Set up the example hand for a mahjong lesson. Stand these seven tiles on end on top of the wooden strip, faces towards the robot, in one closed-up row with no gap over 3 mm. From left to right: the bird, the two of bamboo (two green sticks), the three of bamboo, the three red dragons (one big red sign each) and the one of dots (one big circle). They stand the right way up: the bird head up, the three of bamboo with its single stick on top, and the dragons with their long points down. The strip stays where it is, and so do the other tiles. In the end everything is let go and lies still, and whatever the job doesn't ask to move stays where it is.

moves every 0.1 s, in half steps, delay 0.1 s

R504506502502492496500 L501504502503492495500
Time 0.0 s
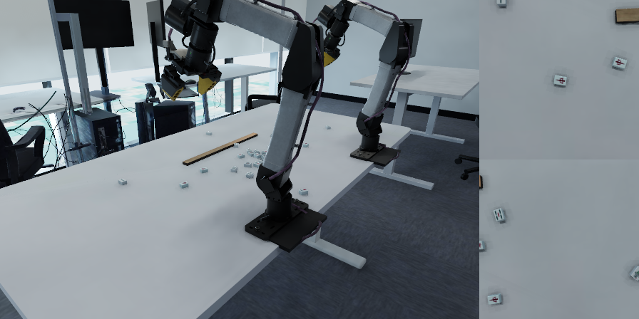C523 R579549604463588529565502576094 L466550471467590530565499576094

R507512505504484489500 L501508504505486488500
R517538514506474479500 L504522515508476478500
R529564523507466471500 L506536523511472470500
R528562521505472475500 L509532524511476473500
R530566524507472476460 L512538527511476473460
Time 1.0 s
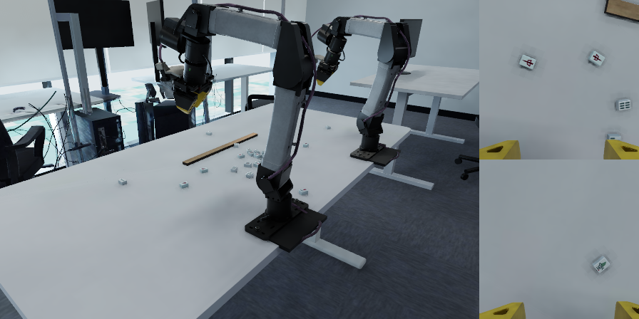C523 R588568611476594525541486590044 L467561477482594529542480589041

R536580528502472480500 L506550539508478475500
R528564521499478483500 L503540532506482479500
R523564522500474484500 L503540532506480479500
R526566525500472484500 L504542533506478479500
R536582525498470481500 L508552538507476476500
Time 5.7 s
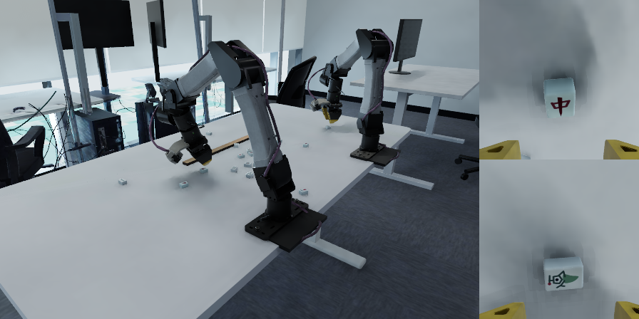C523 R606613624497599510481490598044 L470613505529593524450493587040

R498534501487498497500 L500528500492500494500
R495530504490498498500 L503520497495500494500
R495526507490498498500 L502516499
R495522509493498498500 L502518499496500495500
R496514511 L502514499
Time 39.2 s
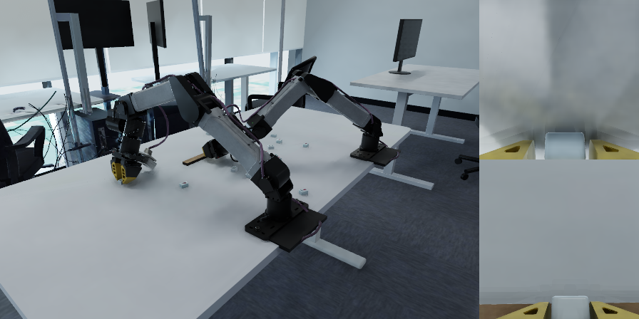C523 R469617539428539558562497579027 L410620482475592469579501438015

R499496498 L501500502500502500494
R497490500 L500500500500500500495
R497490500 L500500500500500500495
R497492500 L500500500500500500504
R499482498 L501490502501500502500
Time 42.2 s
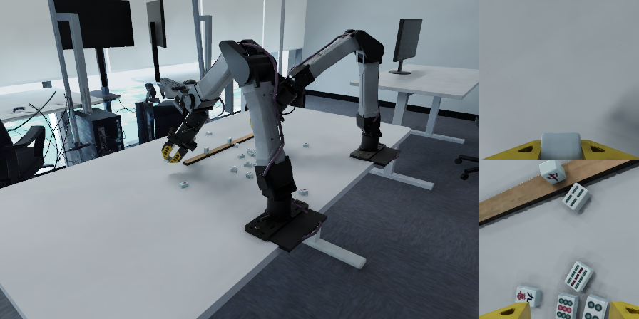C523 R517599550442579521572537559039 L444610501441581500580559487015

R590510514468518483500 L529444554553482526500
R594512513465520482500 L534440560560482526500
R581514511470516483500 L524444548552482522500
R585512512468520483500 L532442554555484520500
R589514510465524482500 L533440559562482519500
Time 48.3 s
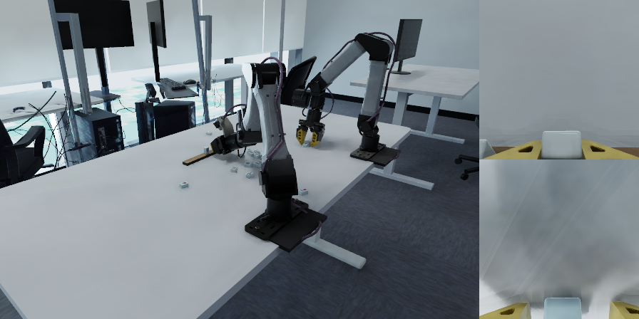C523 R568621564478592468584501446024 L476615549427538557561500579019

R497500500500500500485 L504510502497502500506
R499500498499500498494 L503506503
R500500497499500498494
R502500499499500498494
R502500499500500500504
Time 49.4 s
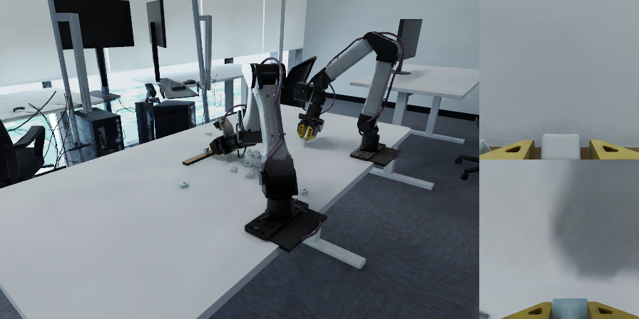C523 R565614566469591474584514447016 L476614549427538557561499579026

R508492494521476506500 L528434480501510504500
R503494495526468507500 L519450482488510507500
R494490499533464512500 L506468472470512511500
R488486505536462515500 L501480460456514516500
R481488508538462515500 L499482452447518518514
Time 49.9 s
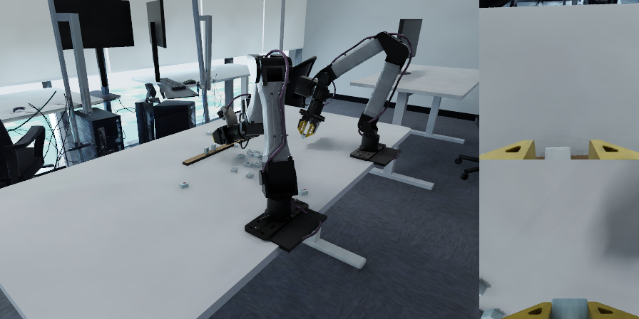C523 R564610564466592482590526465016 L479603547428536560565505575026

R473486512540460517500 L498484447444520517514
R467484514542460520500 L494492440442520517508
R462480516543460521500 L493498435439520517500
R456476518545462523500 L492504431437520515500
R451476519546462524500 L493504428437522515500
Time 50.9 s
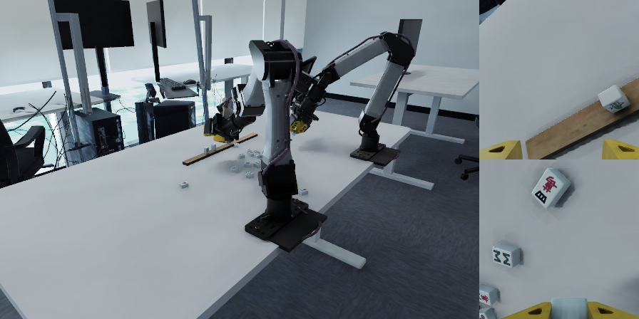C523 R551606564452588505586545524016 L474599527430556544571558540039

R437476524552470525500 L491506420438524507500
R435478522552472525500 L489506418439524504500
R435480522553472524500 L489506418439524501500
R435480522553474524500 L491504420440526500500
R434478523554476525500 L488500422443526497500
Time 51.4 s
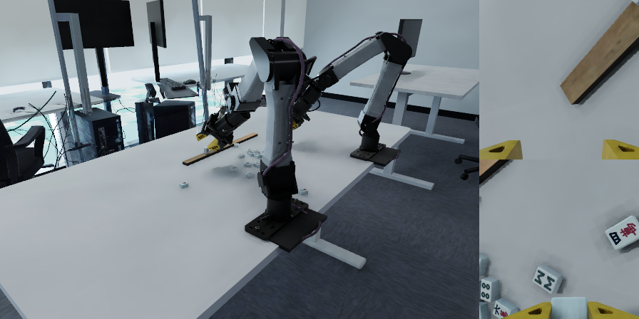C523 R541604566441579517574544551016 L469601513432567529572569509039

R431474523556478527500 L487496425445526496500
R428472523557480528500 L489496426445528493500
R427470524558484527500 L491498427446528490500
R427468524558486527500 L492500424446528488500
R428466526560488528500 L492502424446528485500
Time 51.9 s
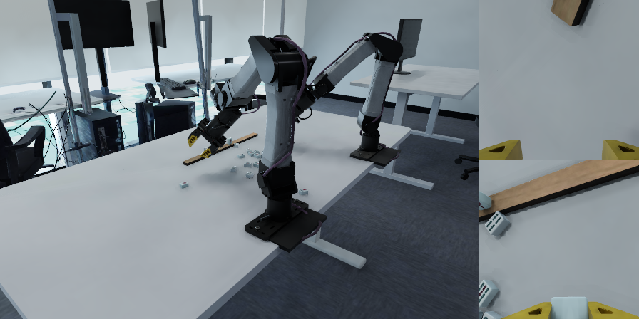C523 R529604567431566530562531572016 L464603499436576514573565477039

R428464526560492528500 L492504424448530484500
R432464528561496530500 L494508427449530479500
R435464525561498530500 L497514427448532475500
R445464527555502529500 L499520433449532472500
R455464527551504528500 L501528435449534470500
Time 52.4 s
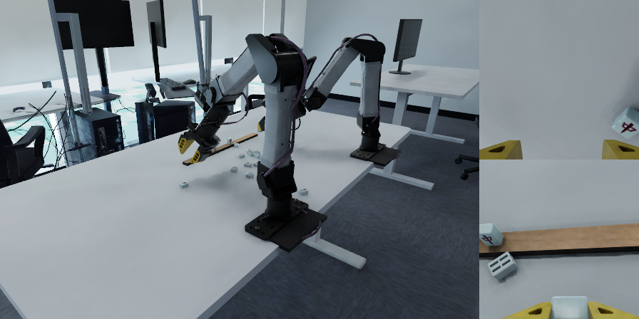C523 R518605570424548544555510583016 L459603487444583499572548451039

R466476528537506519500 L508532444455532470500
R475488526524506514500 L513528453463528471500
R479494525513506510500 L515522464471524474500
R478492523510506510500 L514518473477520478500
R480486519506506511500 L515512477482516481500
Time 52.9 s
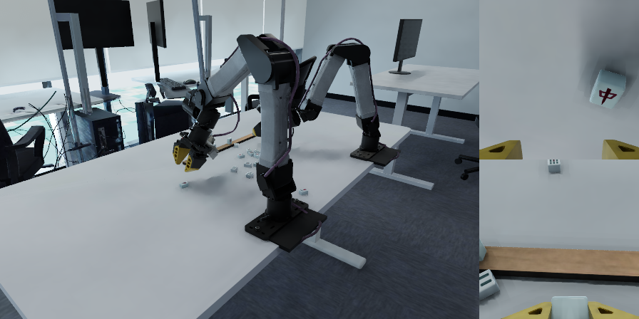C523 R514609572424542550555499584016 L457608480452587488569529434039

R482484520506506511500 L516512482485514481500
R484486521505506509500 L516512482486512483500
R484490521505506509500 L516514482486512483500
R485494523505506509500 L517514483488512482500
R485494523505506509500 L517514483489512483500
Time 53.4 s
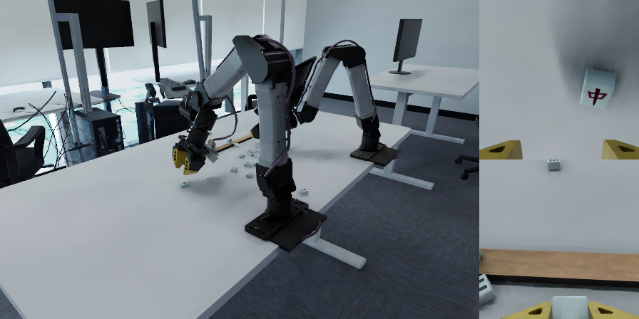C523 R512611573425542551556498583016 L457610478456589485565521427039

R485490523505506509500 L516510484490510485500
R485482520505504509500 L517508486491508486500
R488478517505504512500 L517506486493504488500
R493478516503504510500 L517504486494502489500
R493480516503504510500 L517502486494502489500
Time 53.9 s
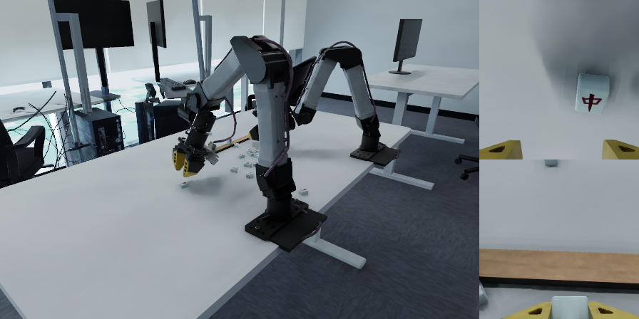C523 R511613574426542552556498583016 L457611478458589485563517424039

R494480515505504509500 L515502487494502489500
R494480515505504509500 L514502489495502491500
R495482512505504509500 L511502491498500494500
R494486508502502506500 L508502494
R495492504 L505500496
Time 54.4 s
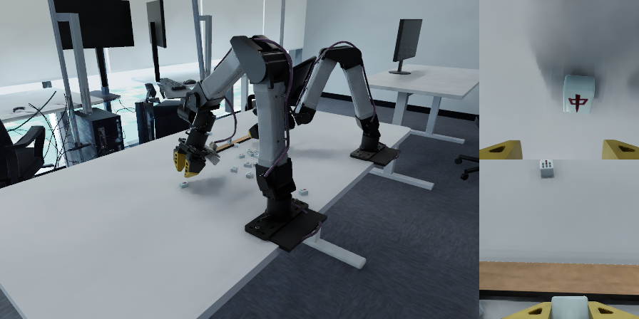C523 R510611576425539554558498582016 L458611477461591483563513423039

hold
hold
hold
hold
R487504516500504503500 L500518497496500495500
R471506531500506503500 L502536493492502491500
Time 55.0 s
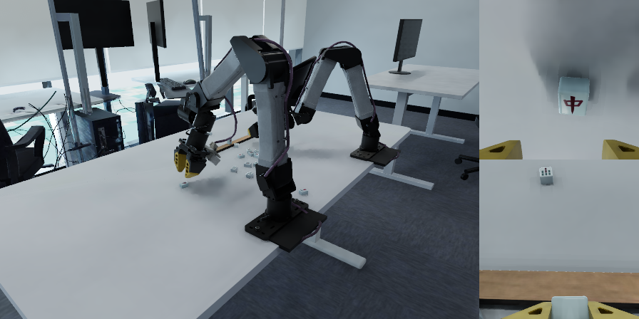C523 R510610576425538554558499581016 L459611477462591483563512423039

R462508539500508503500 L502548493488502489500
R464508535500508503500 L502552496487502487500
R477514516 L500540500490502490500
R491524502499500496500 L497526505495500494500
R502528499499498493500 L494514508
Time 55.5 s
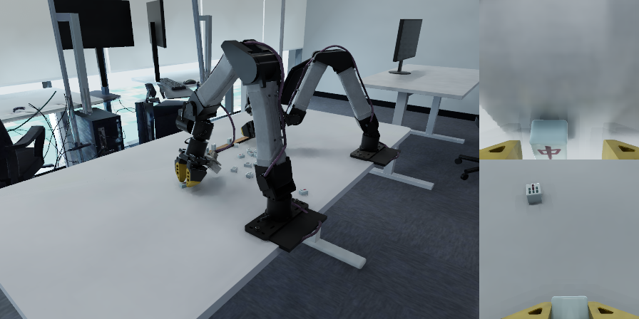C523 R503612583427536558562500578016 L460619475468592476563502423039

R502524499499498493500 L492508509
R500518497 L494506505
R500514497 L494506505
R500510497 L494506505
R500506497 L495506507
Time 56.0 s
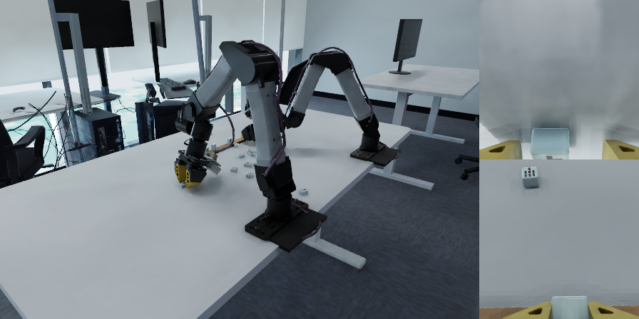C523 R504616583428539558562498578016 L460620475469592476564501423039

R500504497 L495506507
R500504497 L495506507
R500504497499500498514 L495502507500502500470
R500504497499500498510 L497500505500502500470
R500504497499500498505 L498500501500502500485
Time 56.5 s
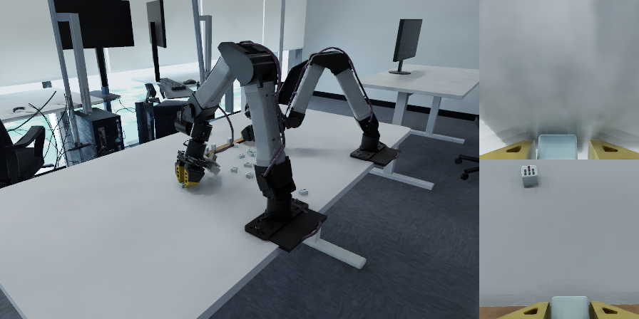C523 R504616583428539558562498578023 L459620476469592476563501423020

R500504497 L502500499500500500495
R500506497 L502500499499500498495
R500506497 L502500499499500498495
R502506499 L503500497499500498504
R502494499498500501500 L502490499501500502500
R502482499500500503500 L502480499504500505500
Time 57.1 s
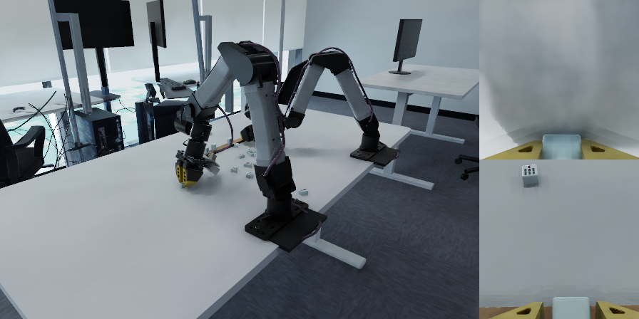C523 R503616583428539558562497578025 L459620476469592476563502423015

R503466495501498507500 L502464499508500509500
R505450491500498510500 L502446499513500515500
R514432483500496513500 L505446503515494519500
R523420478500494516500 L509458508517490520500
R523434481504490505500 L518470522522480523500
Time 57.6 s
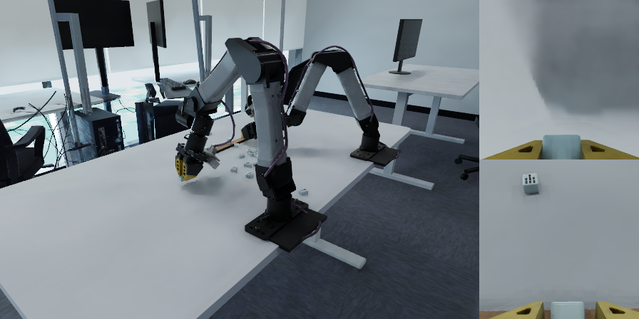C523 R505610582427536558562499579025 L458613477463591482564511424015

R518454488508486494500 L527474532529474528500
R516472494512480477500 L532468551538472533500
R524482498515474464500 L531462563545470536500
R528482503518470459513 L532462570549470535500
R532480510518468456513 L533464574552470532500
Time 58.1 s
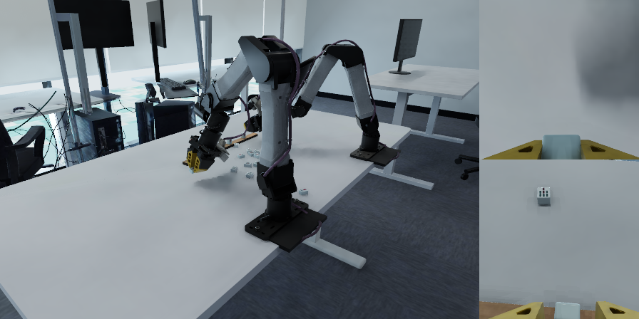C523 R508604581425541552553488584031 L467611487452588494567532433015

R525486505515474467507 L519472554542474525500
R522486505513472466500 L517472556545476523500
R521482506513470466500 L522470562549476522500
R516476507511474473500 L519470552544478518500
R519468510511472473500 L525468562547480516500
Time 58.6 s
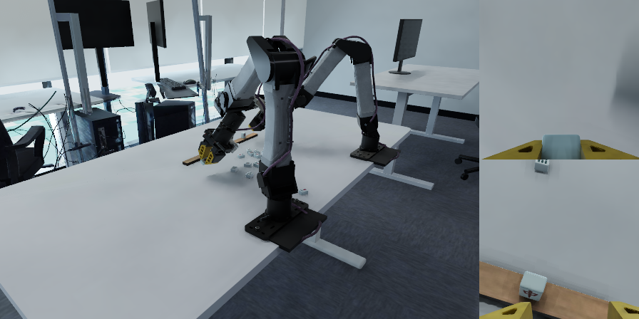C523 R512604584429553546537473589038 L474609497445583507568550447015

R522470511511470470500 L525466568551476515500
R520474509510474474500 L519468557547478513500
R526472512508470472500 L525470565550478511500
R529474513509466470500 L526470569553476508500
R525474511505470475500 L519474557545478507500
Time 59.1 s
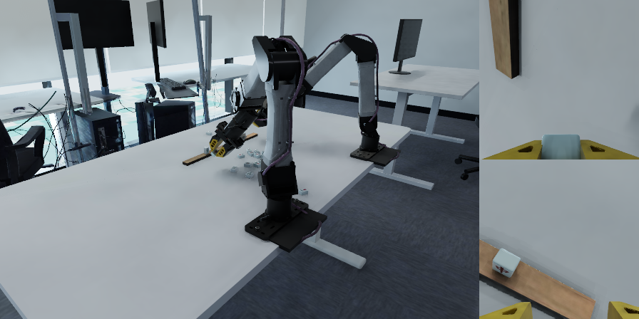C523 R516602588434563540519463591038 L481606509440577521569563464015

R529470513505468475500 L523476566548478505500
R533470515504462471500 L524474573552476504500
R529474510504468476500 L515472565548480505500
R533470515501464476500 L521468576554478502500
R539472512498458473500 L523464582558476499500
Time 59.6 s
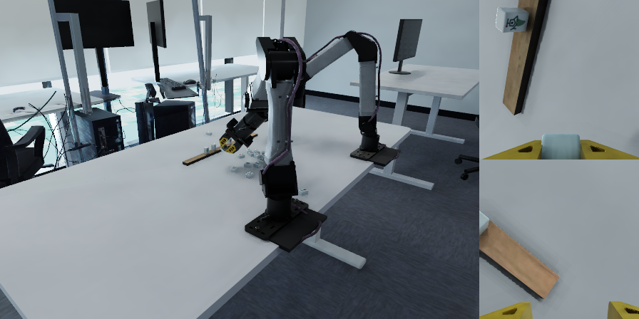C523 R521600595441574532496458591038 L489606520439572533572568484015

R532472507498464478500 L516466570550478501500
R537472514496460480500 L523466575554478497500
R544478513492454475500 L524464579557476494500
R551476521487446475500 L530464590563472492500
R555478529485442476500 L536462594568472488500
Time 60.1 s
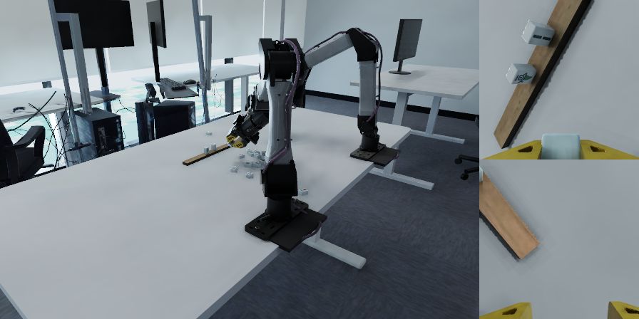C523 R527593603446582520473460588038 L495605533438566543575566507015

R560490523478438479500 L534462591568470485500
R563498510475434482500 L530460587570470484500
R561496504471432493500 L527462584568468482500
R558490501470432501500 L528462581569470480500
R552488494468434511500 L526464579569470480500
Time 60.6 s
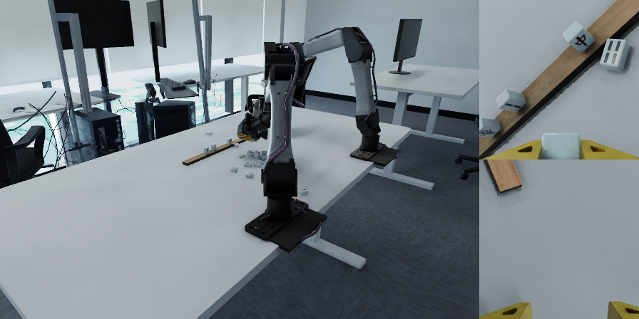C523 R537590617450587498445470578038 L503604548439557554578551535015

R544484487468436518500 L524464576567470478500
R531486472471442524500 L522466570566468477500
R521486462472448526500 L519466567566468477500
R513486456475462520500 L514468558568468475500
R506486456481474515500 L510472554566470474500
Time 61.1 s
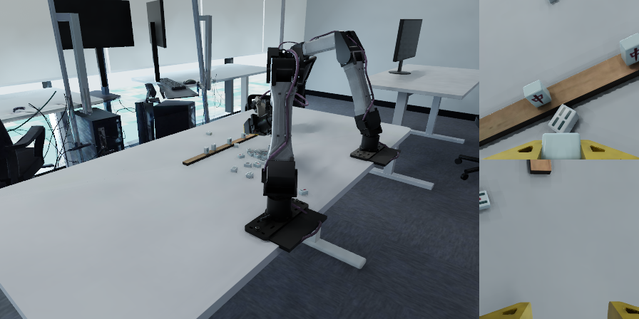C523 R542589621446580474427471561038 L509603561438548561577526558015

R507486461485486510500 L503474542561472476500
R506486466485492507500 L500474534557472479500
R506488469485494504500 L489486527543476486500
R507490471485496504500 L483500524529480491500
R507492476488498502500 L480508519519484498500
